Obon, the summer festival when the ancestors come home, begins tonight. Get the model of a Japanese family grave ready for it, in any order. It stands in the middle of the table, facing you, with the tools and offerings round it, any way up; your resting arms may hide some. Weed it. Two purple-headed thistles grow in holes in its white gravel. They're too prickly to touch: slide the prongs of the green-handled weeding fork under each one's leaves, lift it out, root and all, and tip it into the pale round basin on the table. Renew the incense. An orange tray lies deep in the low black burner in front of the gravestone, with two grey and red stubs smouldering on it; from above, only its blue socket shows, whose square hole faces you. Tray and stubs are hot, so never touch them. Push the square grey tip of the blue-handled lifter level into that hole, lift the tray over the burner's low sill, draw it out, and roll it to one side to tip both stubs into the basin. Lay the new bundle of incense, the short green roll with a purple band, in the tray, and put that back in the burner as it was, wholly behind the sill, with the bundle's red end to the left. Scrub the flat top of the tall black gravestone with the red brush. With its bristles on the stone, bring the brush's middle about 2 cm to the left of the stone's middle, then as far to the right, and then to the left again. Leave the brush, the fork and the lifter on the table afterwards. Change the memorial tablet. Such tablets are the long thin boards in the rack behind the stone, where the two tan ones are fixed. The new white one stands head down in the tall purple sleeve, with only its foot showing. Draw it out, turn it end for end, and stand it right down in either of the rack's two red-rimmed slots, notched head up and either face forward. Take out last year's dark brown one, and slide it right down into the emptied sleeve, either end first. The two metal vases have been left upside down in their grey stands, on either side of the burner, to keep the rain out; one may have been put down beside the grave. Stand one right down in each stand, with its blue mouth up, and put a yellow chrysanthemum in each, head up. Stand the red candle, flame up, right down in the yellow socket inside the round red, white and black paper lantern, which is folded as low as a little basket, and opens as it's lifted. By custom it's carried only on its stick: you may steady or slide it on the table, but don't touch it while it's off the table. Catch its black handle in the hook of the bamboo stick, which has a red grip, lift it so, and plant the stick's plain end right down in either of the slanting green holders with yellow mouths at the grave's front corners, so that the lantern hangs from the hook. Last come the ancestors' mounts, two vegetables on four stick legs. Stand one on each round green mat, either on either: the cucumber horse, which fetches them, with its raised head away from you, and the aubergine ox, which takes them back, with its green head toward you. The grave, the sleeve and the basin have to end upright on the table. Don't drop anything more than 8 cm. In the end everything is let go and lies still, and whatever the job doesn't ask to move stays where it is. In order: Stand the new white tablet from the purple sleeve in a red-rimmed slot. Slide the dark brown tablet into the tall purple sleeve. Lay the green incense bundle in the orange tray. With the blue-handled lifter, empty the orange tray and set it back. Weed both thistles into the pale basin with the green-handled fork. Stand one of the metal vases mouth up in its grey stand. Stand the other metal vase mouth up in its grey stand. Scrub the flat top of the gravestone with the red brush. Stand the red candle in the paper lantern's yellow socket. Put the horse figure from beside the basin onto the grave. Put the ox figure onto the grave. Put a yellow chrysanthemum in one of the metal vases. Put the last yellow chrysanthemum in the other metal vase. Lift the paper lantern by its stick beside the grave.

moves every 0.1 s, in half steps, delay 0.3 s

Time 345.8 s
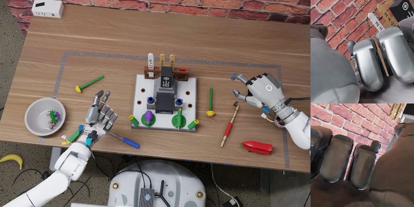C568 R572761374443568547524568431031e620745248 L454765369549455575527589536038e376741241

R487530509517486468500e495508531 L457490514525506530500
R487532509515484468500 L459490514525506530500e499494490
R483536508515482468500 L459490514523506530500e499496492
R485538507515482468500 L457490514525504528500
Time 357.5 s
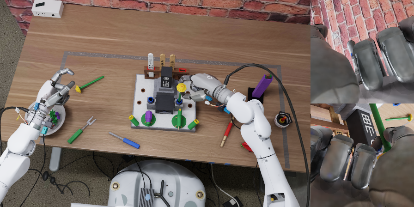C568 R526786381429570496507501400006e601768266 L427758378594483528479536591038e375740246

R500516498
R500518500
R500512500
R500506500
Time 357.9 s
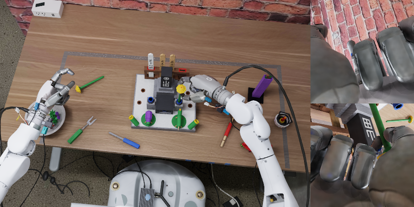C568 R526789380429570495507501400006e600769265 L427758378594483528479536591038e375740246

hold
hold
R498514500
R500526500
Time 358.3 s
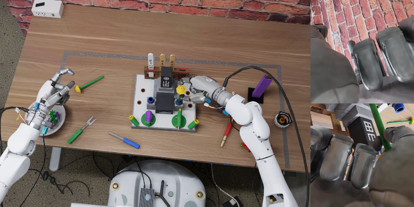C568 R526790381429570496507501400006e600769265 L427758378594483528479536591038e375740246

R500536498
R500534498
R500530498
R500522498
R500516498
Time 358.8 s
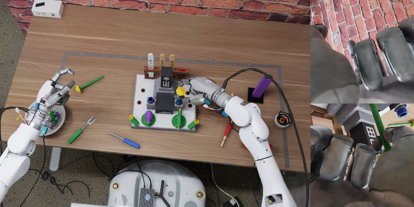C568 R526795381429570496507501400006e599770264 L427758378594483528479536591038e375740246

R500514500
R500516500
R500518500
R498516498
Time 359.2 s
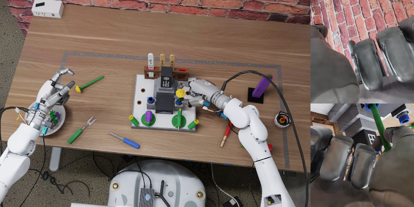C568 R526799381429570495507501400006e599770264 L427758378594483528479536591038e375740246

R500510498
R500506498
hold
hold
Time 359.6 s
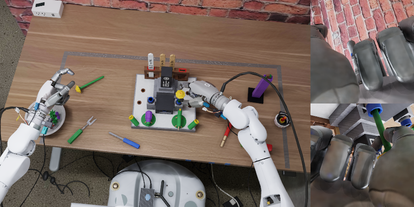C568 R526801381429570495507501400006e598771264 L427758378594483528479536591038e375740246

R500500500500500500520
R500500500500500500520
R500500500500500500511
hold
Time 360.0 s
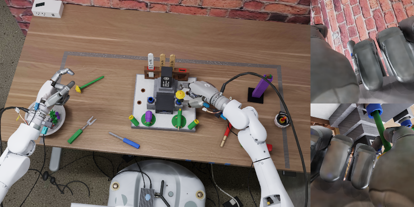C568 R526801381429570495507501400015e598771264 L427758378594483528479536591038e375740246

hold
hold
hold
hold
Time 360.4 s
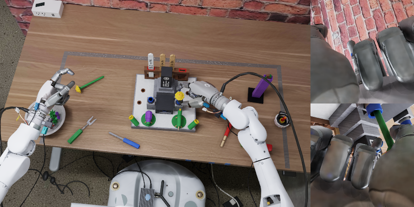C568 R526801381429570495507501400020e598771264 L427758378594483528479536591038e375740246

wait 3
R510500501
R520498500
R536494503
R547492504
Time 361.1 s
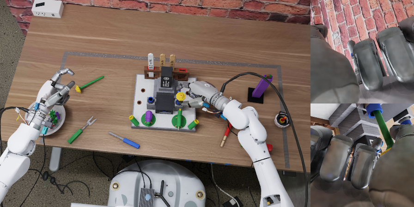C568 R526801380428570495507501400020e599770264 L427758378594483528479536591038e375740246

R555492505
R557492507
R549468503499506510500 L498502504495506509500
R540442498498512520500 L497504508490510517500
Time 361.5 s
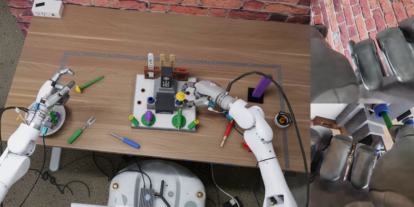C568 R533800381428569495508501400020e601769263 L427758378594483528479536591038e375740246

R531440493498514520500 L495498511490510519500
R533444489498514520500 L495500511490510521500
R537442488496514524500 L493504513488512523500e495480509
R535452491496512520500 L493502513492510521500e497490508
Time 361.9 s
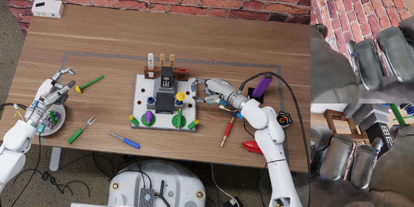C568 R541791381421561499501500400020e603768260 L427758379597492524481539590038e374736248

R537454488496512520500 L492496517494508521496
R541448486496514524500 L494502517490510525500
R537460488498512520500 L495502515492508521500
R541464488498512522500 L494506517494506523500e500492518
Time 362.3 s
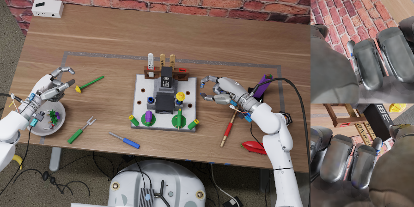C568 R549779379411546506492497400020e604768253 L426760381598511515482543588037e373731251

R549458485496516526500 L494516517491508529500e500494524
R541468490496512520500e503498468 L496502516494506521500
R541472486496512520500e501500468 L496500520496506522500
R551466485496516526500 L494518521495508529500
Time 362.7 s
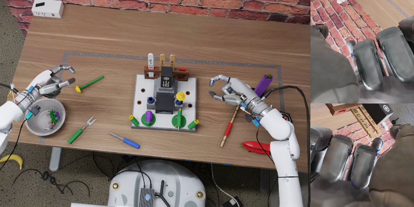C568 R556771377406532513484493401020e604769247 L425764383596527509479546586036e372728255

R539478488498512518500 L496512516496506520500e502496524
R539482488496512520500 L496516516496504522496e502500524
R549472485495516529500 L496526520497504530500
R561474482495520533500 L500530524497506536500
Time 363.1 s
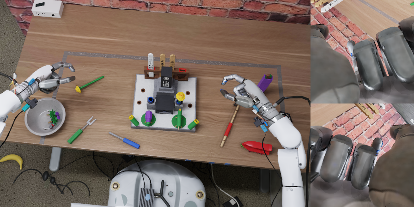C568 R565765374404516521477488404021e602770239 L424766387590544504475545586035e372724261

R559480482495518533500 L498536526497506536500
R553486483495518535500 L494546525498504538500e506478538
R551486485495520535500 L494550523500502538500e505502532
R545492486495518533500 L498550524503502536495
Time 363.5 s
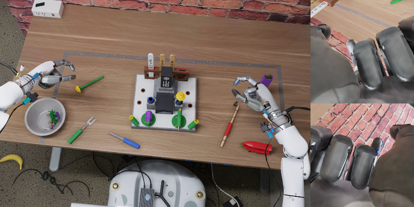C568 R575760372405498531470479407021e598772234 L423772391579562500468540586032e373721266

R541496486495518533500 L502550526505502536495
R523498492498512520500 L502556522508500537500
R506500495499504506500 L504560520509498535500e504536526
L506566518509498533500
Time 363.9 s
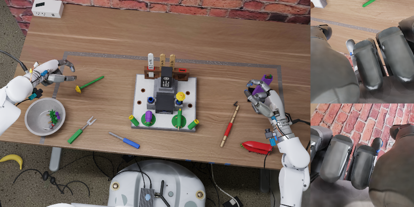C568 R584758369413477544464469412021e593775228 L421783396559581501459529587026e374721272

L510570517509498531500
L513542511506500518500
L513544509507498515500e516562504
L499556514514496525500e523576506
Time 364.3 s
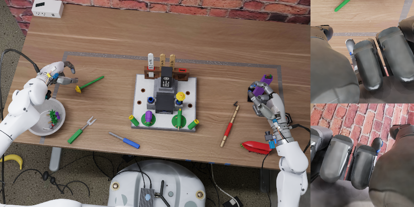C568 R585758369415475545464467413021e591776226 L419796400535593508452511587026e375729276

L512558501507498515500
L512564499505498516500
L499556512512496521500
L506564503510496517500
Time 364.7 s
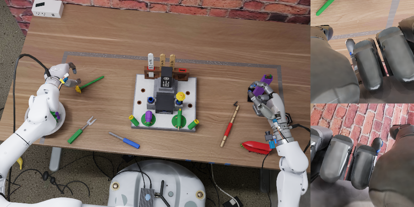C568 R585758369414475545464467413021e591776226 L419807403521596516449497586026e379741279

L506558499507496513500
L502544502507498511500
L502534502505498510500
L500528500505498508500
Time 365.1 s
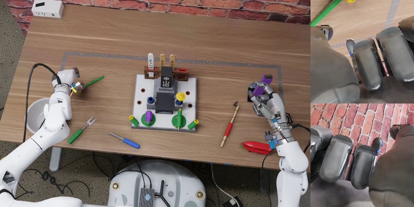C568 R585758369414475545464467413021e591776226 L420816404509597524448484584026e383749280

L500522502505498506500
L498520500503498506500
L498518500
L500516502502498504500
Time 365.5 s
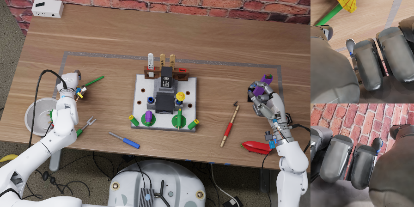C568 R585758369414475545464467413021e591776226 L420821405504596527448479583026e385753281

L498516502505498506500
L500512500
L500508498
hold
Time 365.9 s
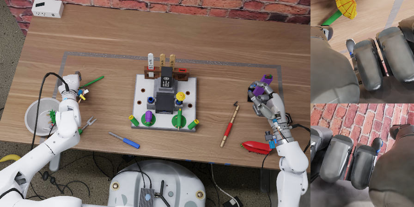C568 R585758369414475545464467413021e591776226 L420824405500596529448475582026e387755281

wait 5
L498514504
L497530508
L499538506
L499536506
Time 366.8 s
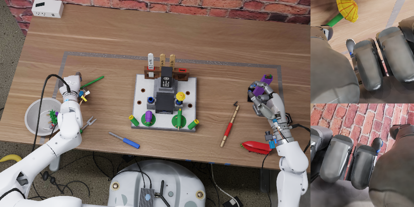C568 R585758369414475545464467413021e591776226 L419826406500595530448474581026e388757281

L501528506500502500500
L501522506
L500516504
L500512504
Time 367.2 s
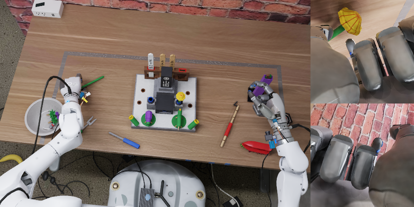C568 R585758369414475545464467413021e591776226 L419832407500595530448475582026e390759282

L502506502500502500495
L502502500500502500495
L502500500500500500492
L500500500500500500492
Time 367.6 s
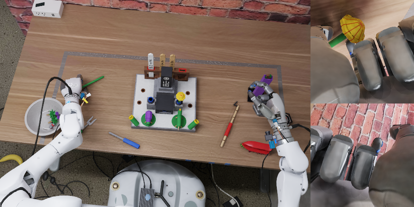C568 R585758369414475545464467413021e591776226 L419835407500595530449475582022e391761282

L500500500500500500493
L500500500500500500495
L502500500500500500495
hold
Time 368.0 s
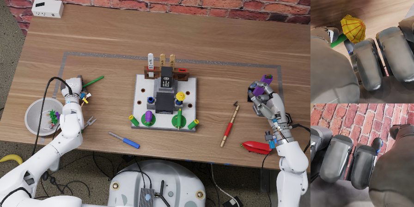C568 R585758369414475545464467413021e591776226 L419835407500595530449474582010e392761282

hold
hold
L500484500500500500506
L500468500
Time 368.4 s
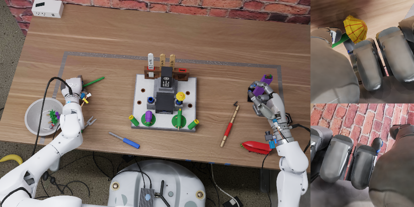C568 R585758369414475545464467413021e591776226 L419834407500595530449474582007e391760282

L500448502
L498438502
L500456504
L500480504
hold
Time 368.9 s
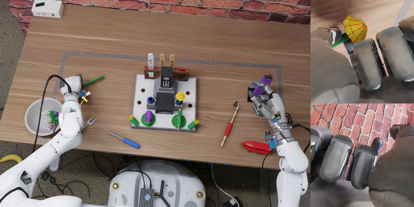C568 R585758369414475545464467413021e591776226 L419826407500595530449474582007e389758282

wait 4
L510478497511512505500
L521458492521524510500
L529454487525528514500
L533460483523528514500
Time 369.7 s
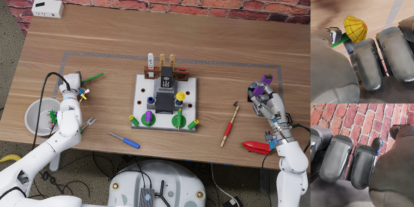C568 R585758369414475545464467413021e591776226 L420821407499594535454469583007e386755280

L537460482523528514500
L535460483523530514500
L539462482521530514500
L537464482522528516500
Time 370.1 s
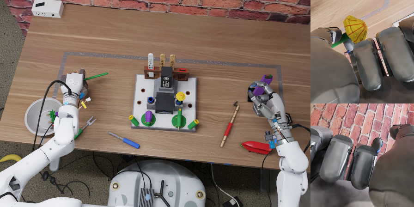C568 R585758369414475545464467413021e591776226 L427812405499586552474450583007e382750276

L542466482522528516500
L544472480520528518500
L546472480520528518500
L546472480520530518500e495496490
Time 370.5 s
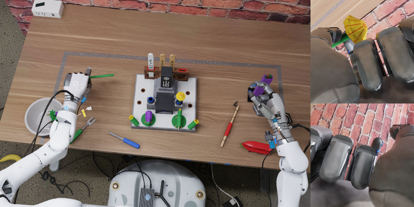C568 R585758369414475545464467413021e591776226 L433804403501577564494437577007e380746274

L548474479520530520500e497500490
L543474484520526520500
L547474484520526520500
L547474484518526520500
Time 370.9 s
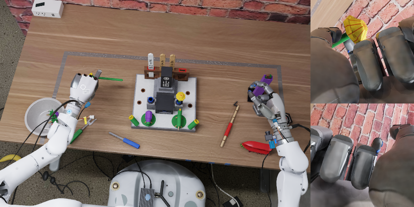C568 R585758369414475545464467413021e591776226 L443797399505567574519427565007e378744273

L549476483518526522500
L551476483520526524500
L553478483518524524500e502502502
L551480483516524525500e502504502
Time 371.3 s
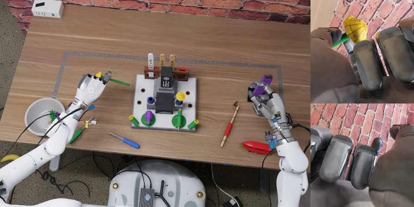C568 R585758369414475545464467413021e591776226 L453791396510557581541423549007e378743273

L551478483518522524500
L551478483519522526500
L555480485517522527500
L553482485517522529500
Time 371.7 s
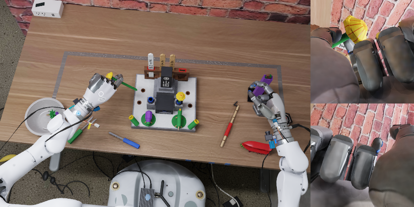C568 R585758369414475545464467413021e591776226 L463787393515548586562427530007e378742275

L553482483517522529500
L553484483517520529500e503502510
L551484485517518531500e505506510
L551482485517516531500
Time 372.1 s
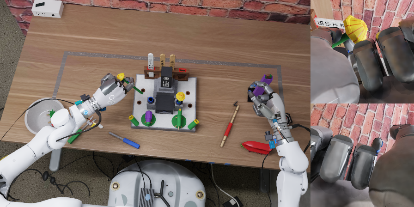C568 R585758369414475545464467413021e591776226 L475783389520540589581441508007e378741278

L549482485517516531500
L551484485517516531500
L547490486517514533500
L543490486517512531500
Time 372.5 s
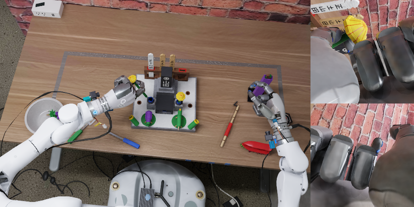C568 R585758369414475545464467413021e591776226 L484781386522534592592461493007e379741281

L531490491510508519500e509514511
L525496492507506515500e511518509
L522500494510504517500
L521500492510504517500
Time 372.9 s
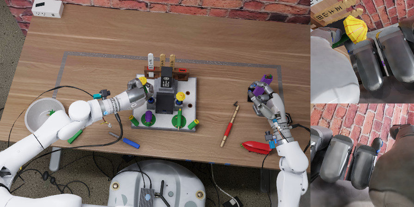C568 R585758369414475545464467413021e591776226 L490780384522530593596478484007e380741284

L517498492505504512500
L512506495503502506500
L508512497503502506500
L508518495503502506500
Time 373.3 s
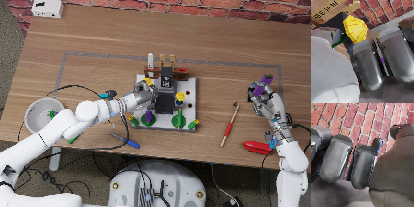C568 R585758369414475545464467413021e591776226 L494780383521526594598490481007e382743286

L508516495503502506500
L506512495
L504508498e506514499
L502504500e504512498
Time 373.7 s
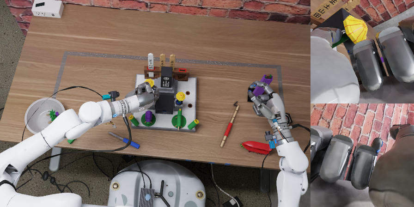C568 R585758369414475545464467413021e591776226 L495782383521525594598494480007e383744287

hold
hold
L500504500
L500504500
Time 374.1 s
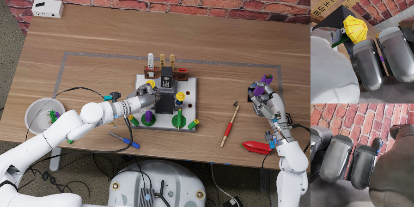C568 R585758369414475545464467413021e591776226 L495782382522525594598494479006e383745287

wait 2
L498508498
L498514498
L500518498
L502518496
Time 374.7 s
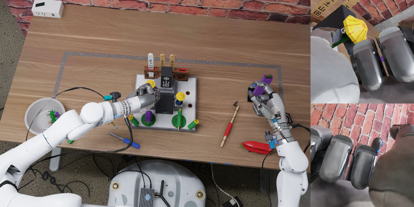C568 R585758369414475545464467413021e591776226 L495783383521525594598495479006e383746287

L502516496
L502516498
L502516498
L502516498
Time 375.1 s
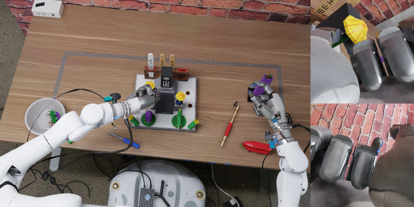C568 R585758369414475545464467413021e591776226 L495786383521525594598495479006e384747286

L502516498
L502518498
L502518496
L502518496
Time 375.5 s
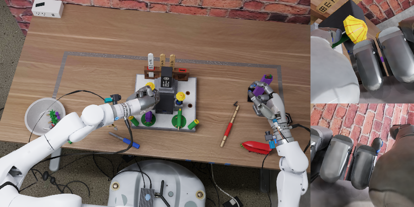C568 R585758369414475545464467413021e591776226 L495789383521525594598495479006e384748286

L502510498
L502506498
hold
hold
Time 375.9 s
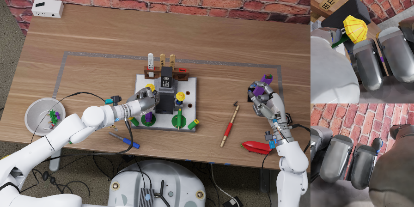C568 R585758369414475545464467413021e591776226 L495791382521525594598495479006e385749285

L500514498
L500528498
L500538498
L502534498
L502528498
